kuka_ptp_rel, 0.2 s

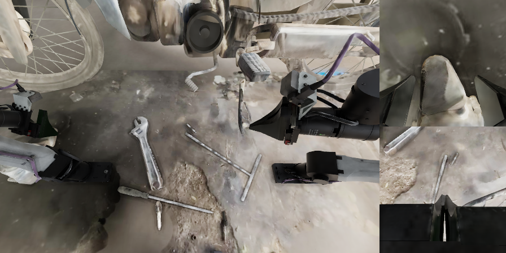R joints 72 39 42 -30 2 1, 87 -158 234, 31 84 -44, 94 -35 0, 0. L joints 61 89 48 -45 26 75, 160 595 41, 41 -16 -90, -27 -96 5, 87. Camera -82 12 568, 45 0 -90, 1 -100 1

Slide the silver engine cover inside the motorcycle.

L: PTP_REL {A1 -0.07, A2 0.95, A3 -0.95, A4 1.81, A5 -0.14, A6 0.14}
